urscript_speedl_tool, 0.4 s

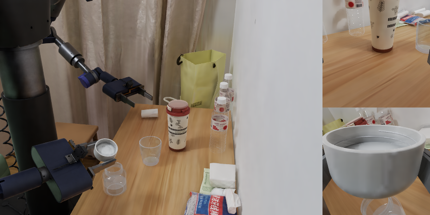R -156 493 726, 71 12 69, 60 41 -69, 63. L -83 562 1215, 69 14 -71, -72 -1 -70, 90. Camera 680, 0 44 90, 100 0 0

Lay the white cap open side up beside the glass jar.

speedl(in_tool([-0.026, 0.018, -0.004, -0.03, -0.04, -0.97]), a=5) # right
rq_move(125) # right
speedl(in_tool([0.000, 0.000, 0.000, 0.00, 0.00, 0.00]), a=5) # left
rq_move(0) # left
